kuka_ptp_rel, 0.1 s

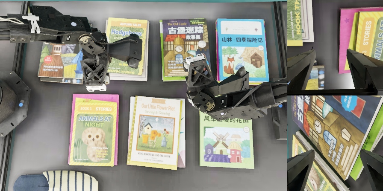R joints 8 13 39 -65 55 -141, 104 -119 67, 73 19 -66, -63 -20 -75, 59. L joints 17 4 26 -10 60 20, 70 129 107, -13 -6 -99, -99 -2 14, 39. Camera -169 0 809, 25 2 -97, 2 -100 -2

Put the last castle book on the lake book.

R: PTP_REL {A1 1.28, A2 -1.30, A3 -0.69, A4 1.67, A5 1.82, A6 -0.66}
R: GRIP(59.7)
L: GRIP(38.3)
